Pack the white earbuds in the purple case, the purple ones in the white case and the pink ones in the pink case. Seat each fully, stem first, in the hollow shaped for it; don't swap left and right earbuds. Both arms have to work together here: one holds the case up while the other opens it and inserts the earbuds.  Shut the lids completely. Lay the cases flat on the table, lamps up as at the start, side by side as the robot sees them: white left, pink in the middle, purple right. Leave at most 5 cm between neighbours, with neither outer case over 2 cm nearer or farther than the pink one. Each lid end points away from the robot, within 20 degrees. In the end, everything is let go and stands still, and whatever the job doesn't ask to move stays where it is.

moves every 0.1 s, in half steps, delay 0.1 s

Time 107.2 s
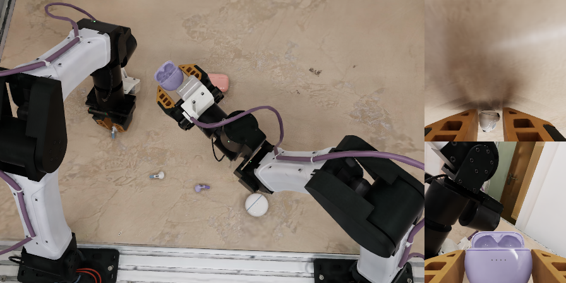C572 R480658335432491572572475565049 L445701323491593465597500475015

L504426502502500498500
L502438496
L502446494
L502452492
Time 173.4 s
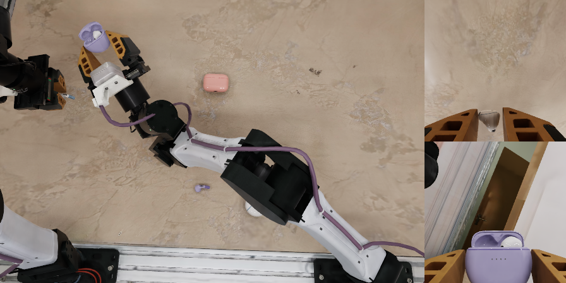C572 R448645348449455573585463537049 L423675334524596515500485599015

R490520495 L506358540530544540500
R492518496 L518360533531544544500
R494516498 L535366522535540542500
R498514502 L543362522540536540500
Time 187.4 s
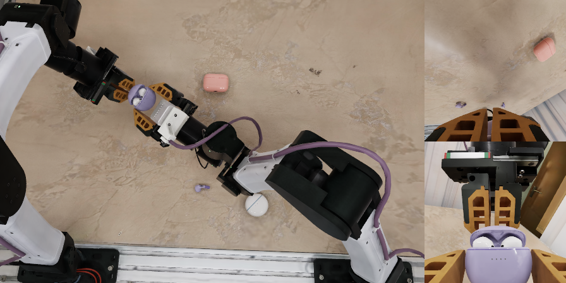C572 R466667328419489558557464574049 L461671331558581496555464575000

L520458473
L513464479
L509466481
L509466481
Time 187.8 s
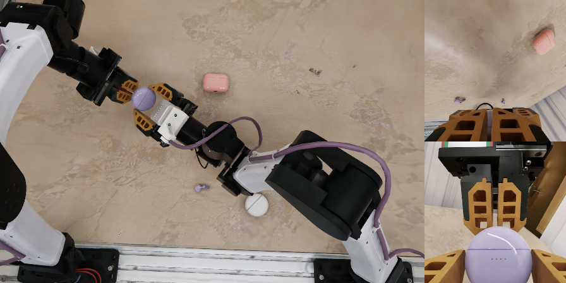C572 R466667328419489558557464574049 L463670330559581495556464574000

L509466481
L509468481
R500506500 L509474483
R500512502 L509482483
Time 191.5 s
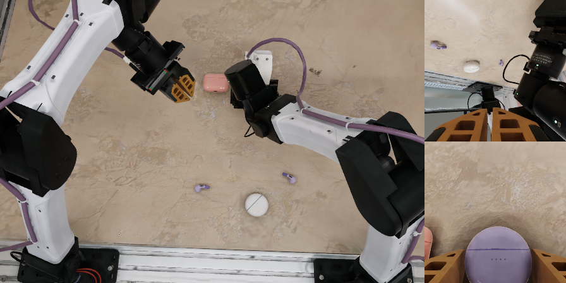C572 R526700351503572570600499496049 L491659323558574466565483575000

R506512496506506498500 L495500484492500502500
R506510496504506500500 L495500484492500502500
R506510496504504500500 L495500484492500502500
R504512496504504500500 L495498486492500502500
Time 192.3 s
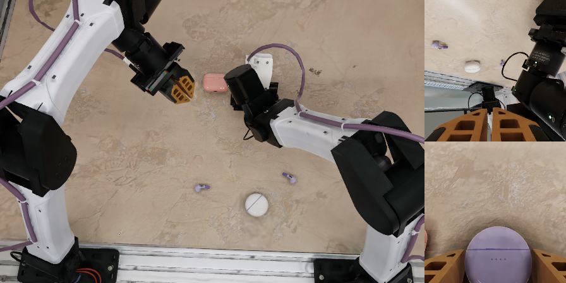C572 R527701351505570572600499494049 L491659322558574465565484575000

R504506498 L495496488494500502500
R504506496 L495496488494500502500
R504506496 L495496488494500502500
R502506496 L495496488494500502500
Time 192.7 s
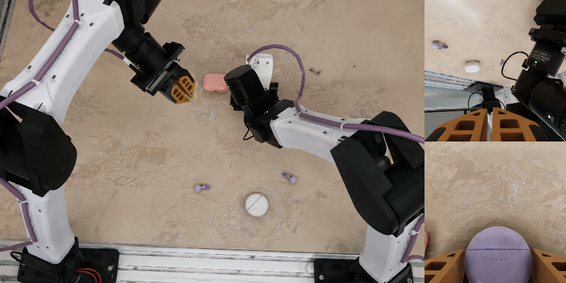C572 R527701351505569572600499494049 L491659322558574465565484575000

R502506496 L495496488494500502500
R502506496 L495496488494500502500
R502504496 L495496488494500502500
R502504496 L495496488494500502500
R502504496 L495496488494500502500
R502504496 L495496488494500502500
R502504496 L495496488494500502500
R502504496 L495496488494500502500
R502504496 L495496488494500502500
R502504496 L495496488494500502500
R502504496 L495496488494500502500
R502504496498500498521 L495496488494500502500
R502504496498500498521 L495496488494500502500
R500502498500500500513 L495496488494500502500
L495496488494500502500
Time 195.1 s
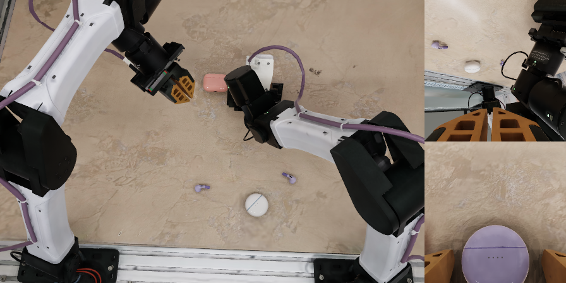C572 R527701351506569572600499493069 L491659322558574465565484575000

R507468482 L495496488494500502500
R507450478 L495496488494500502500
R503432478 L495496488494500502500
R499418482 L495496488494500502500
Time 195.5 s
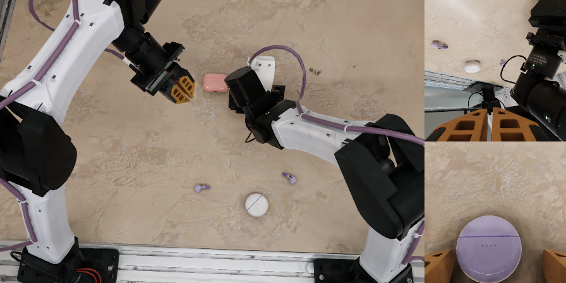C572 R528701349507571570600497493069 L491659322558574465565484575000

R492406492506500506500 L495496488494500502500
R486400499510496507500 L495496488494500502500
R480398503511494509500 L495496488492500502500
R485410483502480506494 L495496488494500502500
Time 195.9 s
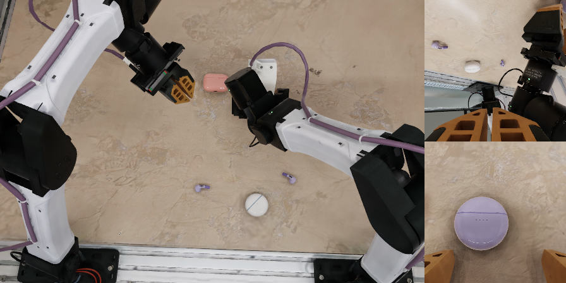C572 R530697343509575565600492495069 L491659322558574465565484575000

R492422460494470502494 L495496488492500502500
R509432421484452497488 L495496488494500502500
R529450386473440490488 L495496488494500502500
R542462361467428488488 L495496488492500502500
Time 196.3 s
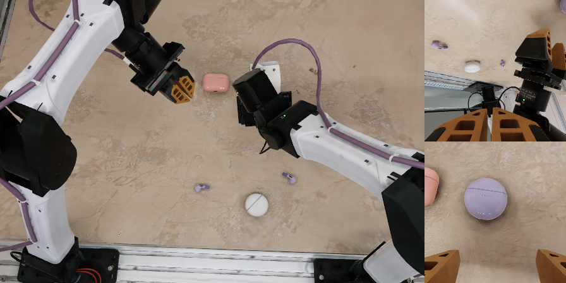C572 R531691333502581559599490510056 L491659322558574465565484575000

R544466353465422492488 L495496488492500502500
R547468351468422498488 L495498488492500502500
R552470353468424502491 L495500486492500502500
R541468379478434505500 L495500484490500503500
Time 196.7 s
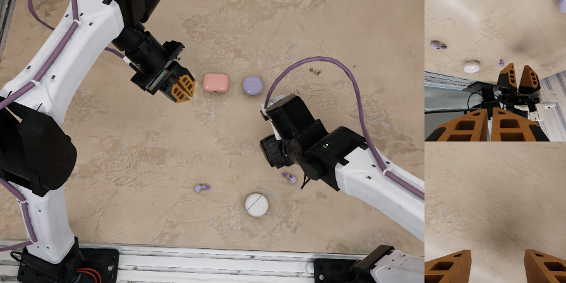C572 R540689309489591539589491545039 L491659323558574466565483575000

R530466402486442509500 L495500484490500503500
R518488437493458510500 L495500484490500503500
R512510459496470508500 L495500484490500503500
R503518478500482506500 L495500484490500503500
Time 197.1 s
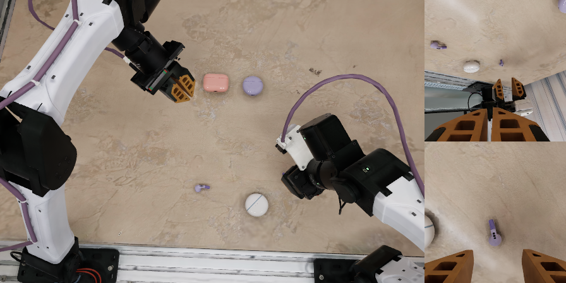C572 R547689293481595525575498566037 L491659323558574466565483575000

R498512494504488506500 L495500484490500503500
R489492513511492509500 L495500484490500503500
R483480523513494511500 L495500484490500503500
R482476527515496513500 L495500484490500503500
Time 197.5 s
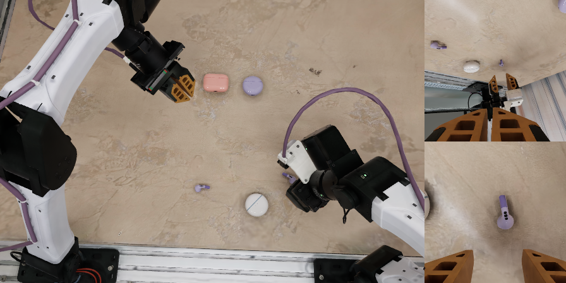C572 R549694288482597517572501569037 L491659323558574466565483575000

R484474527515498513500 L495500484490500503500
R484476527515498511500 L495500484490500503500
R484476527515498511500 L495500484492500504500
R485476525515498511500 L493500486492500504500
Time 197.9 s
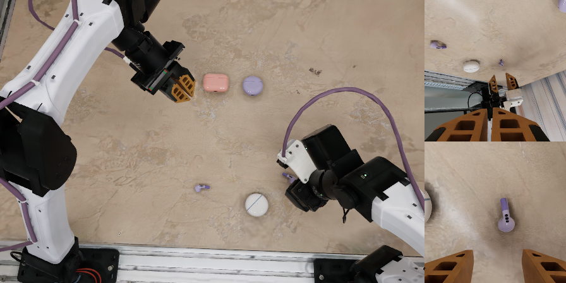C572 R548694288481596518571501570037 L491659323559573466565483575000

R489478521511498509500 L493502486492500504500
R493484514508500506500 L493502486492500504500
R494490508 L493500484492500504500
R496492506 L493500486492500504500
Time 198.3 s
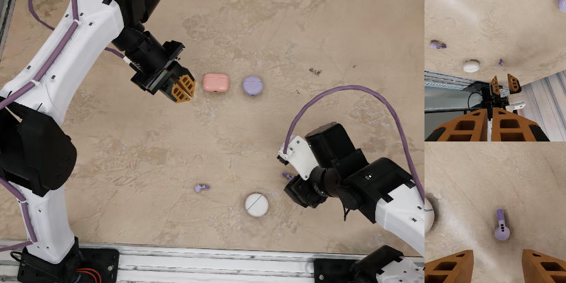C572 R547692291477595522571501571037 L491659323559573466565483575000

R496494504 L493500486492500504500
R496494504 L493500486492500504500
R496494504 L493500486492500504500
R498494504 L493500486492500504500
R500496504 L493500486492500504500
L493500486492500504500
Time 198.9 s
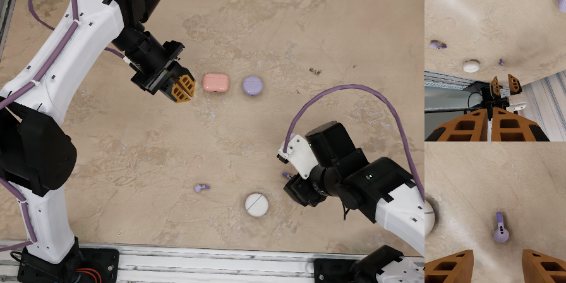C572 R547692291477594523571500571037 L491659323559573466565483575000

L493500486492500504500
L493500486492500504500
L495500486492500504500
L493500486492500504500
L493500486492500504500
L493500486492500504500
L495500486492500504500
L493500486492500502500
R497520512502492500495 L495500486492500502500
R493540522506482502495 L495500486492500502500
R497558516502482500495 L495498488492500502500
R504572500496484498500 L495498488492500502500
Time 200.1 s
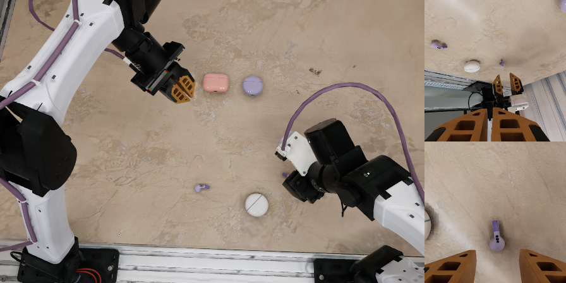C572 R546693294475594526569498572032 L491659322558573465565484575000

R505564484492488498500 L495498488492500502500
R505552482492490500500 L495498488492500502500
R503536484494494500500 L495498488492500502500
R503528482494494500500 L495498488492500502500
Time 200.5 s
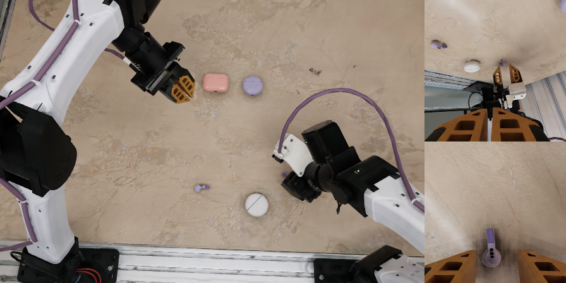C572 R546699295475594525566498575030 L491659322558573465565484575000

R505526480492494498495 L495498486492500502500
R505526478490494499495 L495498488492500502500
R507526476490496499494 L495498488492500502500
R507526476490496499494 L495498486492500502500
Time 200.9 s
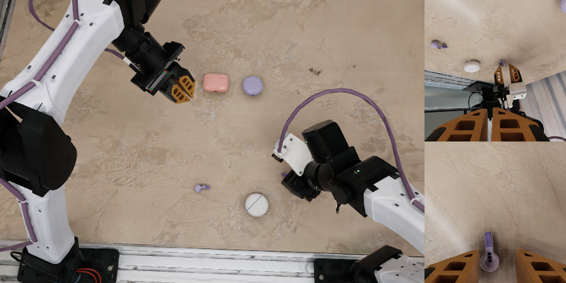C572 R546699295475593525566498575025 L491659322558573465565484575000

R507524480492496498494 L495498486492500502500
R503514488494496498494 L495498488492500502500
R502506492496498500494 L495498486492500502500
R504504494496500498494 L495498486492500502500
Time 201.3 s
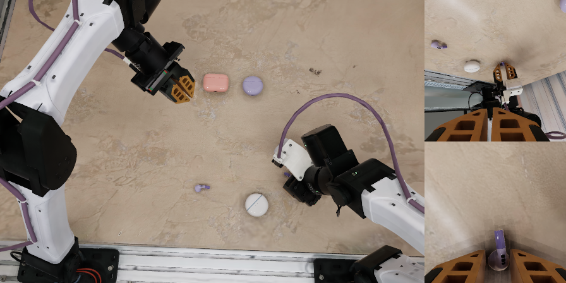C572 R547702293475594521565500576017 L491659322558573465565484575000

R506500492496500498494 L495498486492500502500
R505494490494500498495 L495498486492500502500
R507484488494502496495 L495498486492500502500
R507474488494502496507 L495498486492500502500
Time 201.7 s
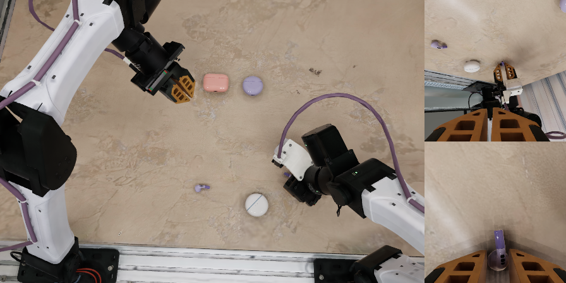C572 R547702293474594521564500577015 L491659322558573465565484575000

R506456492 L495498486492500502500
R502440498 L495498486492500502500
R496432508504502502500 L495498486492500502500
R496434508506502502500 L495498486492500502500
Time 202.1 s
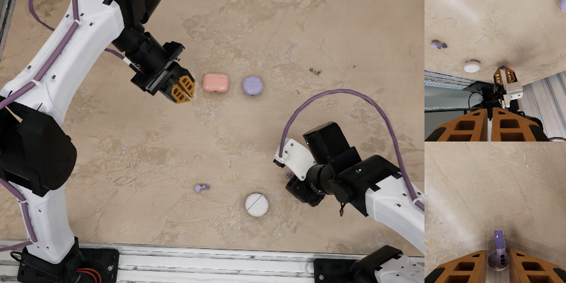C572 R547698292475595519564501577015 L491659322558573465565484575000

R500454502 L495498488492500502500
R502468498 L495498486492500502500
R502478498 L495498486492500502500
R502480500 L495498486492500502500
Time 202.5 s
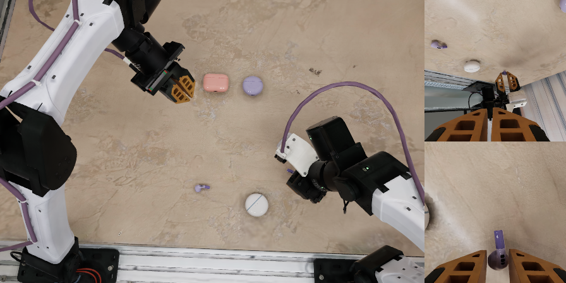C572 R547694293475595520564501577015 L491659322558573465565484575000

R500478502 L495498486492500502500
R500478504 L495498486492500502500
R498480504 L495498486492500502500
R500488502 L495498486492500502500
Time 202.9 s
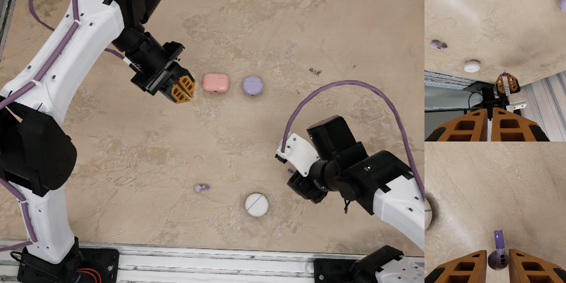C572 R547693292475595520564501577015 L491659322558573465565484575000

R502496500 L495498486492500502500
L495498488492500502500
L495498486492500502500
L495498486492500504500
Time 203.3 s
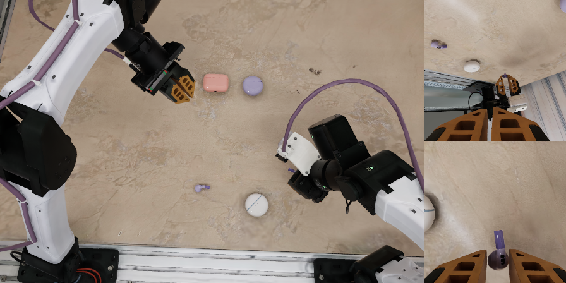C572 R547691292475595521564500577015 L491659322558573465565484575000

L493498488492500504500
L493498488494500504500
L493498486494500504500
L495496486494500504500
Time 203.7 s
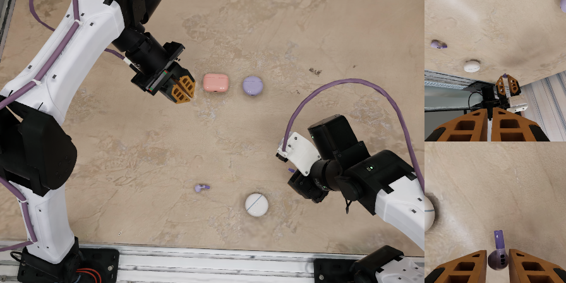C572 R547691292475595521565501576015 L491659323558573465565484575000

L493496486494500504500
L493496486494500502500
L493496486494500502500
L495496486494500502500
L493496486494500502500
L493496486494500504500
L493496488494500502500
L493496486494500502500
L493496486494500502500
R475498519500526502500 L495496486494500502500
R450498539502554502500 L495496486494500504500
R409500551502564504500 L495496486494500502500
R387504559504568504500 L493496488494500502500
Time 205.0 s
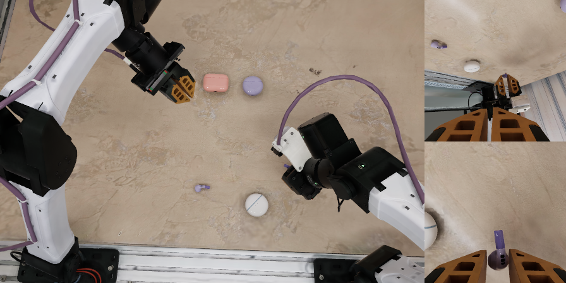C572 R544690294477595523571500571015 L491659323558573465565484575000

R387514559506560506500 L495496486494500502500
R397520556508552508500 L495496488494500502500
R442544537504538504500 L495496488494500502500
R477562519502524500500 L495496488494500502500
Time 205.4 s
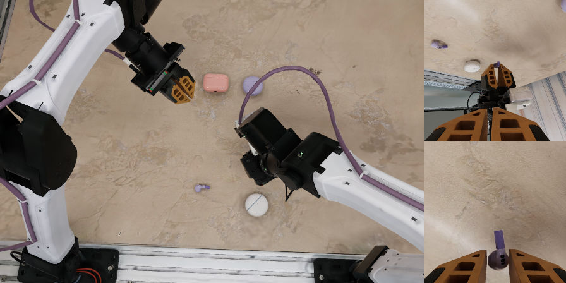C572 R524692302482594529587501549015 L491660322558573465565485575000

R502560506500514498500 L495496488494500502500
R510556495500508496500 L495496488494500502500
R514548491498504494500 L495496488494500502500
R512538491498502492500 L495496488494500502500
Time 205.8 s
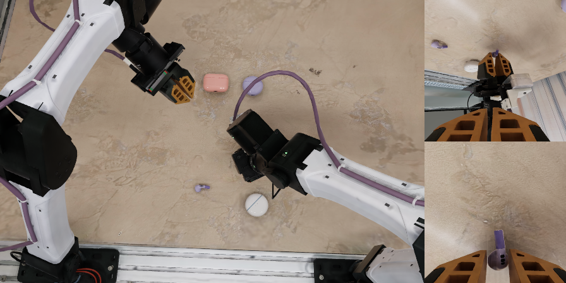C572 R522697304483594531590502542015 L491660322558573465565485575000

R510532491498500492500 L495496488494500502500
R511530489498500492500 L495496488494500502500
R511530489498500492500 L495496488494500502500
R511530489498500494500 L495496488494500502500
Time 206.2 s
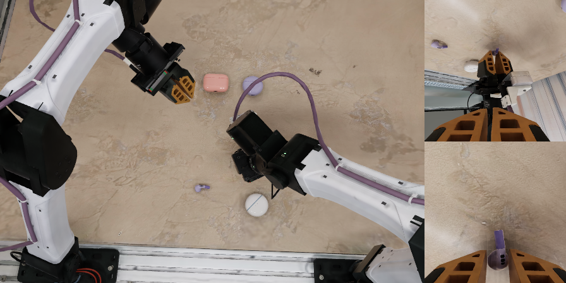C572 R522698305483593531591502542015 L491660322558573465565485575000

R511526489496500494500 L495496488494500502500
R508516492 L495496488494500502500
R502506498 L495496488494500502500
L495496488494500502500
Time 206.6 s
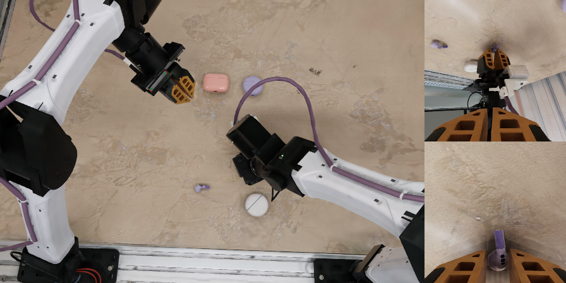C572 R523701304486594530591500542015 L491660322558573465565485575000

L495496488494500502500
L495496488494500502500
L495496488494500502500
L495496488494500502500
L495496488494500502500
L495496488494500502500
L495496488494500502500
L495498488494500502500
L495498488494500504500
L495498488492500504500
L495498488492500504500
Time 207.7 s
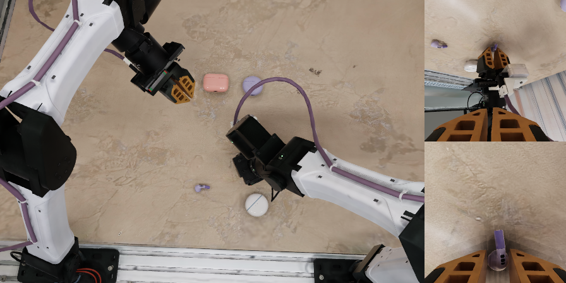C572 R523701304486594530591500542015 L491659322558573465565484575000

L495500488492500504500
L495498488492500504500
L495498488492500504500
L495498488492500504500
R500500498500500500518 L495498488492500504500
R500500498500500500518 L493500488492500504500
R500500498500500500511 L493502486490500505500
L493504486490500505500
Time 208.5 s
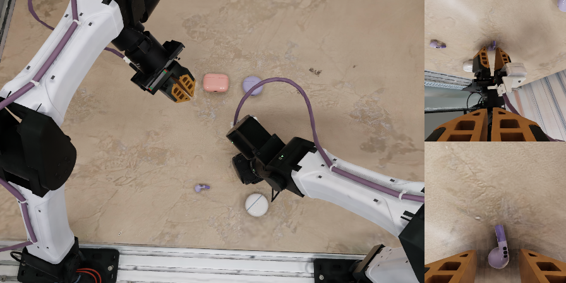C572 R523701303486594530591500542032 L491659323559573466564483575000

L493504486490500505500
L493502486490500505500
R502500498 L493502486490500505500
R504500496498500498500 L493502484490500505500
R506494496 L493504484490500505500
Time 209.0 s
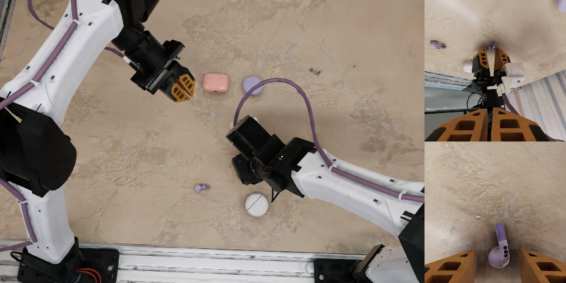C572 R523702303486594530591500542032 L491658323559574466565483574000

R506484496498500496500 L495504484490500503500
R506468496 L495502484490500503500
R504450498 L495502484490500503500
R494434506504500502500 L495504484490500503500
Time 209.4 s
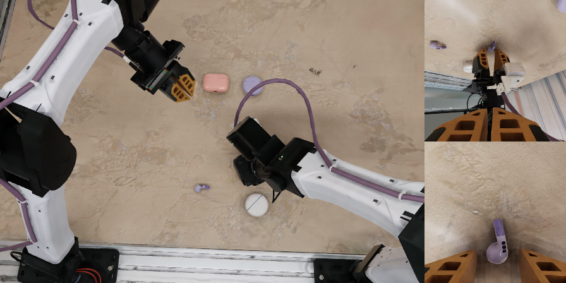C572 R524702302488595528591499542032 L491658323558574466565483574000

R487420515508500506500 L495504484490500503500
R483418513517496513506 L495502484490500503500
R482420509521492517506 L495502484490500503500
R496436472529482520523 L495502484490500503500
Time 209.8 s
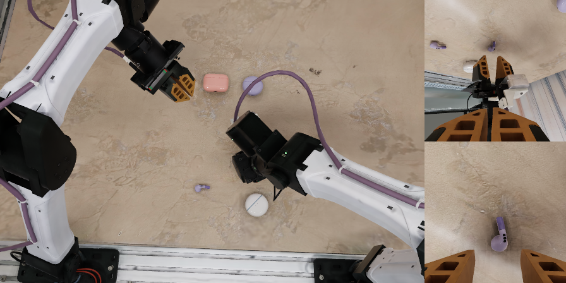C572 R523694303485594530591500542036 L491659323558574466565483574000

R512456439533474520520 L495502484490500503500
R523472415537468520519 L495500486490500503500
R518470423543468524509 L495500486492500502500
R498458436548468531505 L495498486492500502500
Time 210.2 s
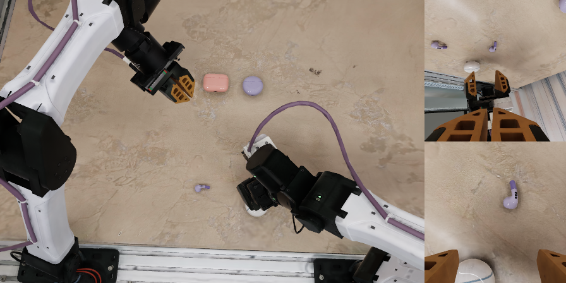C572 R527691289474589538585502553063 L491659323558574466565484575000

R487452441548466537500 L495498486492500502500
R482474463538474532500 L495498488492500502500
R485500481529482522500 L495498488492500502500
R488512503519492511500 L495498488492500502500
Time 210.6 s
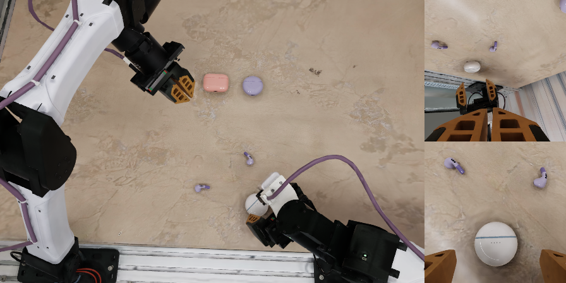C572 R528690277454576547574503567065 L491659322558574465565484575000

R489510511514496505500 L495498488492500502500
R481490519513498509500 L495498488492500502500
R479482517513498509500 L495498488492500502500
R483478515511498509500 L495496486492500502500
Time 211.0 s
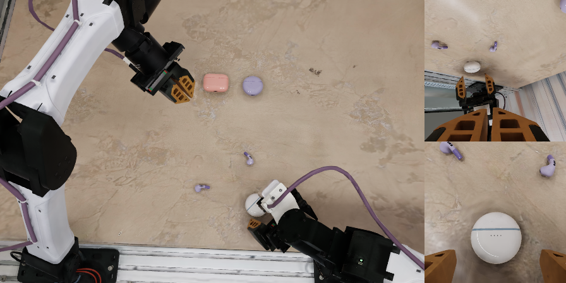C572 R529695276454575548573501569065 L491659323558574465565484575000

R485476515511498509500 L495496486492500502500
R487478513510498507500 L495494486494500502500
R489480513508498506500 L495494486494500502500
R491484511508498506500 L495494486492500502500
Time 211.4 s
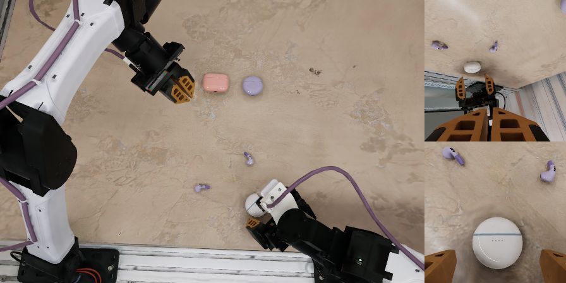C572 R528694277453574549572501569065 L491660323558574465565484575000

R492488508506498504500 L495494486492500502500
R494492504 L495494486492500502500
R498496502 L495494486492500502500
L495494486492500502500
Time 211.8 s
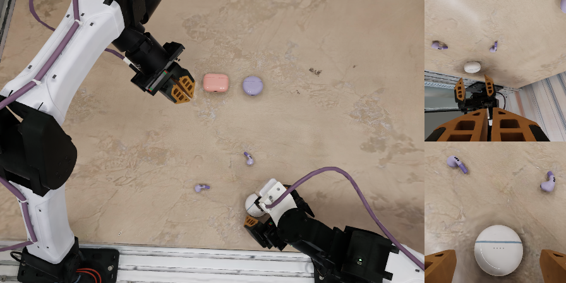C572 R526693278451571550571500570065 L491660323558574465565484575000

L495494486492500502500
L495496486492500502500
L495498486492500502500
L493498484492500504500
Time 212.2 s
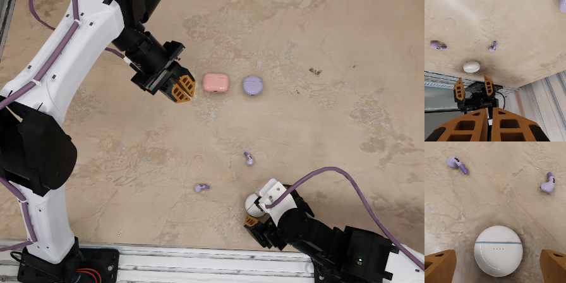C572 R526693278451571550571500570065 L491659323558573465565483574000

L493498484492500504500
L493498484492500504500
L493498484492500504500
L493498484492500504500
L493498484492500504500
L493498484492500504500
L493498486492500504500
L493498486492500504500
L493498486492500504500
L493498486492500504500
R487508511500504504500 L493498486492500504500
R473516524500504508500 L493498486492500504500
R479532521500504506500 L493498486492500504500
R491548513498504502500 L493500484492500504500
R496536502 L493500484490500505500
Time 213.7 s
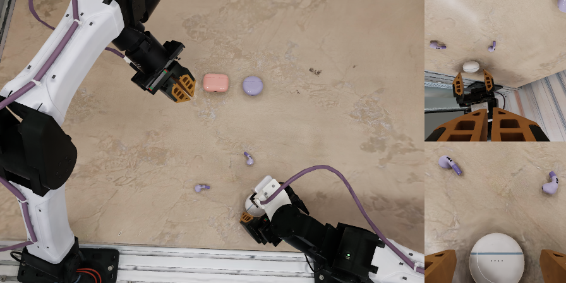C572 R525697280453572551573499569065 L491659323559573466565483574000

R492520502500500506500 L493500484490498505500
R488506503500500506500 L491500484490498505500
R490502503 L493500484490500505500
R494502500 L493500484490500505500
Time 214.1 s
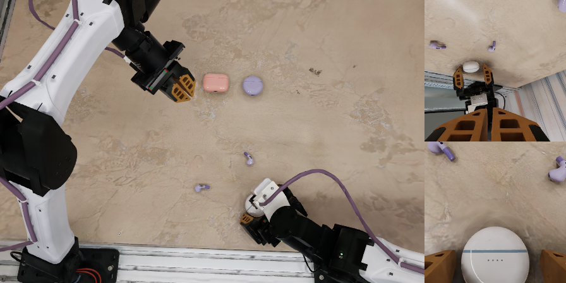C572 R526701280453572551573499569065 L491659323559573466565483574000

R496502500 L493500484490500505500
R496502498498500502494 L493500484490498505500
R498502498498500502494 L493500484490500505500
R498504498498500500488 L493500484490500505500
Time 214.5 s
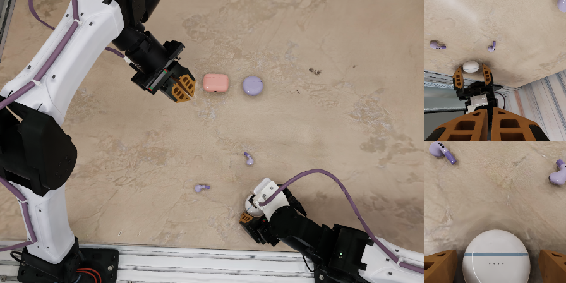C572 R525701280452571551573500569062 L491659323559573466565483574000

R498504498498500500488 L493500484492500504500
R500504498498500500488 L493500484492500504500
R498500498498500502488 L493500484492500504500
R502504498498500500488 L493498484492500502500
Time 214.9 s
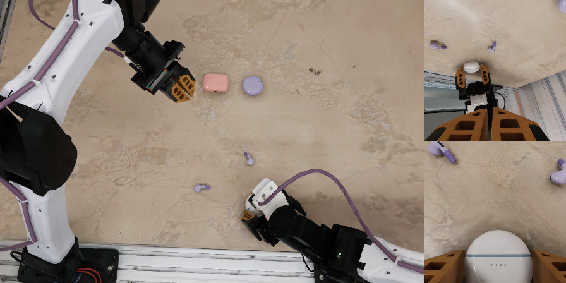C572 R525701280452572551573500569049 L491659323558574466565483574000

R506506496496500498494 L493498484492500502500
R508502494496500496494 L493498484492500502500
R510498493496500494494 L493498484490500503500
R512490493496500494504 L495498484490500503500
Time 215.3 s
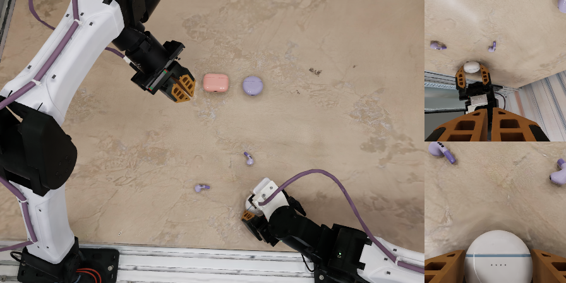C572 R525701280452572551573500569049 L491659323558574466565483574000

R510480493496498492500 L495498484490500503500
R504462496496498496500 L493498484490500503500
R496446500 L495498484490500503500
R490436505500500502500 L495498484490500503500
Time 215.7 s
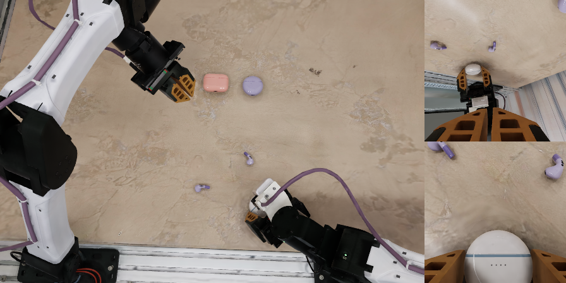C572 R526699279454573550573499569049 L491659323558574466565483574000

R490436505500500504500 L495498484490500503500
R496458502 L493498484490500503500
R500474500 L495498484490500503500
R500486500 L495498484490500503500
